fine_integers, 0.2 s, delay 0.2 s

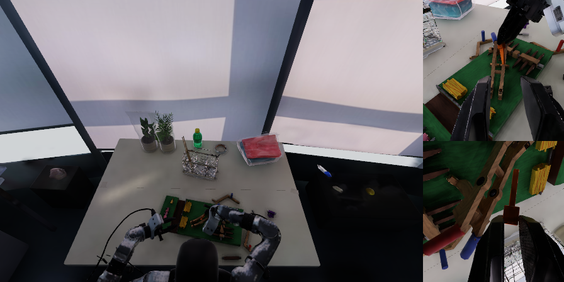R 310 -19 131, 36 39 -85, 20 85 48, 13. L 237 124 188, 47 -85 -26, -88 -48 1, 27. Camera -104 -17 1073, 69 -1 -73, 2 -100 3
31032,-1926,13088,4136,27264,6588,1288,23747,12381,18820,18084,-10626,13789,2661

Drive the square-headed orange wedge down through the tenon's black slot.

32903,-3038,15125,573,25705,4774,0,23730,12364,18837,18074,-10647,13782,2740
